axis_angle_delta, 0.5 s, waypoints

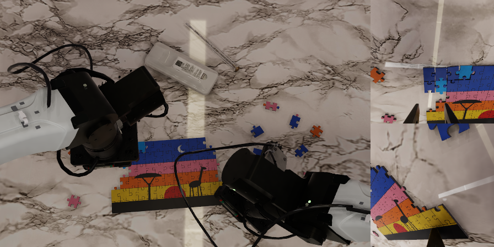R 153 -83 17, 20 44 -88, -54 -70 -47, 0. L 211 107 44, 0 -3 -100, 10 -99 3, 28. Camera -2 -4 859, 32 -1 -95, 2 -100 2

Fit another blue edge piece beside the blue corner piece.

right position: 0.3 -0.9 -0.6; rotation: -0.87 0.01 -0.50 2.9
left position: 0.1 -0.2 0.2; rotation: -0.01 -0.06 -1.00 19.7; gripper: 2.8
